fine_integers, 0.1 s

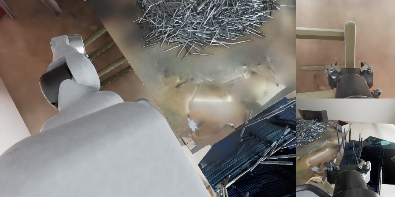R 301 -316 755, 78 24 -58, 29 -96 -1, 88. L -37 608 223, -1 8 -100, -100 -8 0, 88. Camera 96 -2 1627, 9 15 -98, 87 -50 0
30111,-31622,75457,-26434,-3917,-13636,8780,-3708,60815,22310,-22714,20917,857,8780

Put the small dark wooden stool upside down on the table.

30111,-31622,75457,-26434,-3917,-13636,8780,-3738,61151,21809,-22687,20878,941,8468
